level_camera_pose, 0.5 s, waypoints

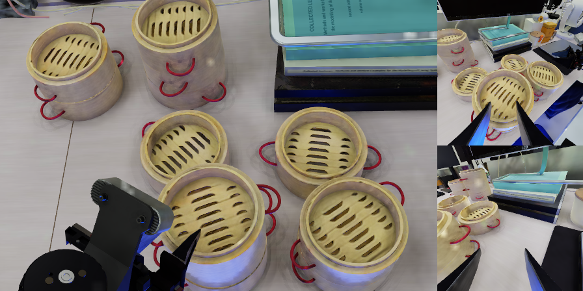R 261 647 295, -53 25 81, 85 14 52, 57. L -94 542 214, 53 44 72, 83 -9 -56, 37. Camera 725, -8 86 51, 100 9 0
R565662324447525581585514552057 L476636304553544572583491444037

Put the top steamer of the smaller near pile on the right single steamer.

R553670339412527539541504591056 L517642298559571538555498417037
